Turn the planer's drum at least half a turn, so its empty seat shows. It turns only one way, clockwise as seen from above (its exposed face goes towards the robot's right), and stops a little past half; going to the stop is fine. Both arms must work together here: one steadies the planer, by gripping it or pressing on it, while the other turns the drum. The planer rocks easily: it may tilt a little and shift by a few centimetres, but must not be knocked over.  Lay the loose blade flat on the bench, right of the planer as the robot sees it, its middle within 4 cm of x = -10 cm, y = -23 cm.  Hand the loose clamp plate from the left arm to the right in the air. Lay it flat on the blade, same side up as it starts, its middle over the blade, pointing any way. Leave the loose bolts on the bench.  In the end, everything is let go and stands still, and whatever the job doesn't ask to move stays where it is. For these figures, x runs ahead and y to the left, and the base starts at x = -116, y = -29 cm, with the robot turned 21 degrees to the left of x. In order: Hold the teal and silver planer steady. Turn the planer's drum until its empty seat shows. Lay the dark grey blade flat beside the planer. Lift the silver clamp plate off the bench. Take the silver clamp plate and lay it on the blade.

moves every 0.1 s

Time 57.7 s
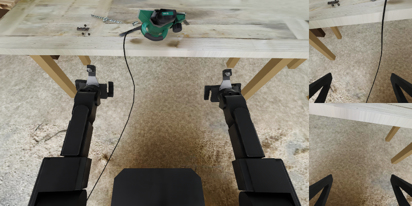C559 R574630345509555583599486498099e578604227 L435625347489552585599516503099e431604229

R498492495495500500500 L511494491498505495500
R500485491490499500500 L520485483496509490500
R499479496495499500500 L512481486499506494500
R500478496495499499500 L508479486499506494500
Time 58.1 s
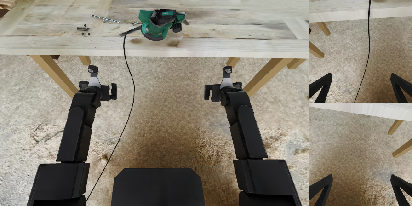C559 R572627340508566575599487500099e578604227 L444622341505558581600503492099e430604226

R500478493491499499500 L515479482497509491500
R502477499496499499500 L509482486499507495500
R503474500496498499500 L510483486499507494500
R503478493491498499500 L515480482497509491500
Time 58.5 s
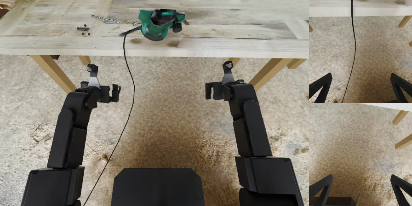C559 R570623337506575566599489504099e579603229 L451618336521561577598491481099e428603223

R504477498496499498500 L509483485498506494500
R503476499496499499500 L509483486499506494500
R502478493491499499500 L516482482497509491500
R504479498495499498500 L510485486498506495500
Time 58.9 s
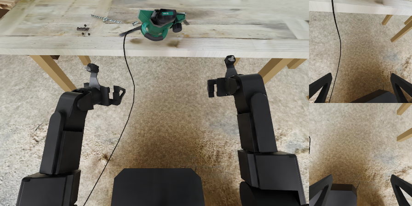C559 R569615333505583555599490506099e580602233 L459611328539561568592476469099e427603220

R503477499496499499500 L510484486498506494500
R501479493490499499500 L517482481496510491500
R503480498495499498500 L511485486499507495500
R503477500496498498500e584453530 L511485486498506494500
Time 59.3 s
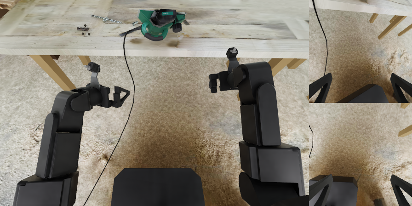C559 R565609331499589546600496508099e585598240 L466606321554559560584463460099e427603219

R502480491490498499500e630406551 L518484480495509491500
R520481492492496488500e603415545 L513486486499507494500
R515479492492496490500e564419543 L515486485498507493500
R495483488489497498500 L520485479495510490500
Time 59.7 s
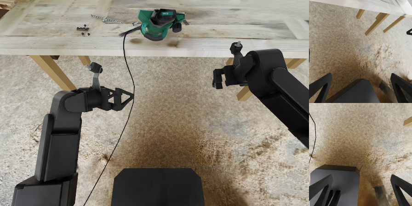C559 R567603326501595531599496510099e618570256 L473601314568555548573450453099e426603219

R499484494494495495500 L515487485498507494500e485495500
R508478497496498496500 L517488485497507493500e481494501
R504483490490500499500 L521487476495512492500
R505481496495498497500 L516489483498508495500
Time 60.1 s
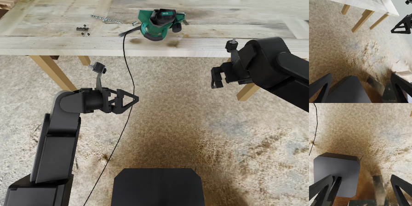C559 R564596323500598519599497515099e623551268 L480595308579548537561440449099e422601219

R506478498495499497500 L519487483497508493500e486495503
R503483489490499499500e506452517 L524485478495511490500e483493505
R506481497496498497500 L516490482498509495500
R508480499496500497500 L515488485498507494500
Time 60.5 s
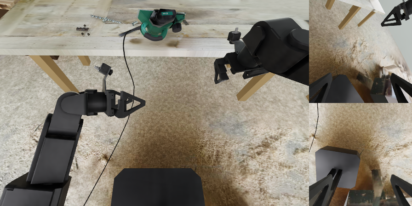C559 R563590320501600508598498518099e624536274 L487591301588540525547430446099e419600220

R504488491491500499500 L519486483496509492500e488495507
R505483496494500499500 L520487483497509493500e484493509
R506487500 L509495489499506499500
R507492499498501498500e502479502 L507491494500504497500
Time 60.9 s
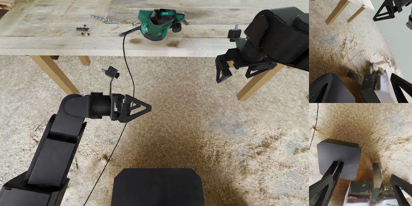C559 R563586317500600498598500519099e624528277 L493588295593533515536423447099e416599221

R505493496496500499500e501478503 L510488493500505496500
R507488501499500498500 L511489493500505496500e489494511
R506491500499501499500 L510489495500504496500e486493512
R505495497497501499500 L505495495500504500500
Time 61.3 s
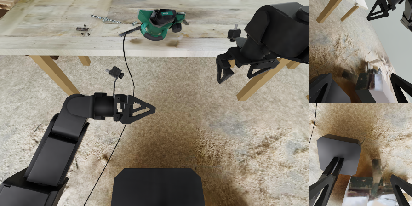C559 R563584316502600494598500519099e623522279 L496586293595528510529420447099e414598223

R504494498498501500500e500479501 L505493496500503498500
R504493500499501500500e500476502 L507492495500503498500
R508491502500501498500 L507492495501503498500e494496508
R505495500499501499500 L506492496501503497500e492495509
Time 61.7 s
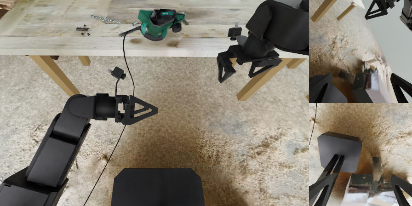C559 R562582315501600491598500520099e623516280 L498584291597525507525418448099e413597223

R505498499 L502495498
R504498501e501491499 L500497500
R504498502e501491499 L501497500
R505496504 L501497501
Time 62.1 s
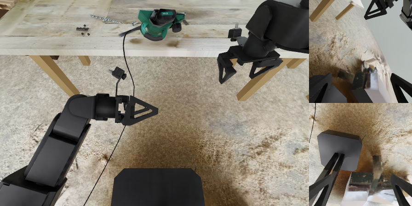C559 R563582314502599489598501520099e622515280 L498584291597524506524418448099e412597224

R504498502 L500497501
R504498502 L500497501
R504498502 L500497501
R504498502 L500497501
R504498502 L500497501
R504499502 L501497500
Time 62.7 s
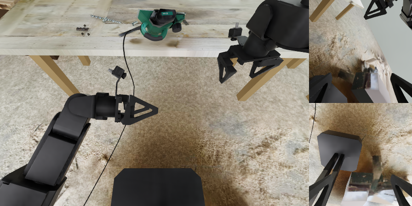C559 R563581315502599489598500519099e622514280 L498583291597524506524419447099e412596225

R503500501 L501498499
R503500501
R502500501
R502500501
R502500501
R502500501
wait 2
B505501501
B509502501
B514504501
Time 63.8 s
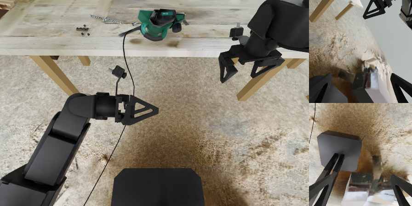C559 R563581315502599490598500519099e623514280 L498583291597524506523419446099e411596225

B518505500
B519506500
B519506500
B519506500
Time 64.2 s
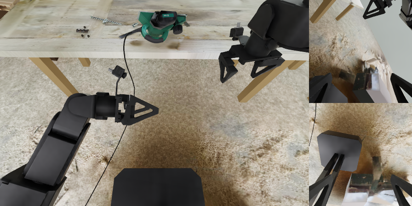C560 R565583319502599490598500518099e624516284 L500584296597524505523419446099e413598231

B519505500
B519505500
B520505500
B520506500
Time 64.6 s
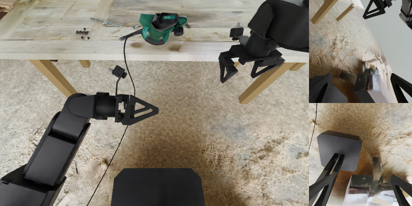C560 R565586321502599490598500521099e625519287 L500588295597524508525419447099e415601228

B520506500
B519506500
B519506500
B519506500
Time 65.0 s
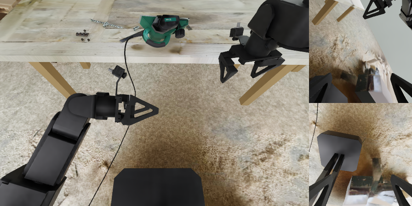C560 R569583321502599490598500520099e629516286 L504585296597524507524419446099e418598230

B519506500
B519506500
B519506500
B519506500
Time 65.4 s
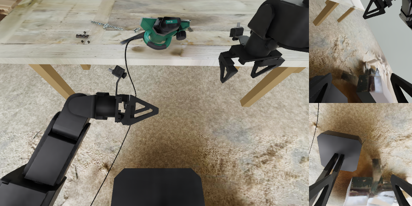C559 R566582320502599490598500520099e625515286 L501584296597524507524419446099e414597230

B520506500
B520506500
B520506500
B519505500
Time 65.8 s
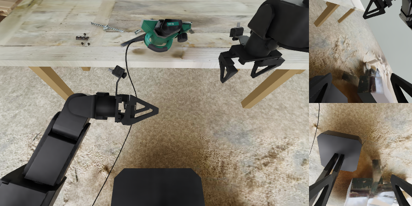C560 R564583319502599490598500521099e624517286 L500585294597524508525419447099e414599226

B519505500
B519505500
B519506500
B519506500
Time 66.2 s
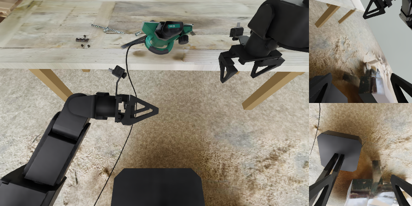C560 R563582322502599490598500520099e623515288 L498584297597524507524419446099e412597230

B519506500
B519506500
B520506500
B520506500
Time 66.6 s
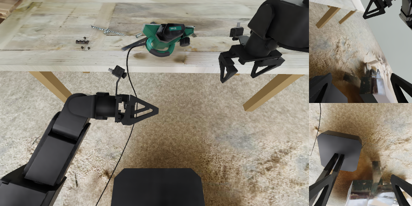C560 R566582320502599490598500519099e625515285 L501584296597524506524419446099e414597230

B520506500
B519506500
B519506500
B519506500
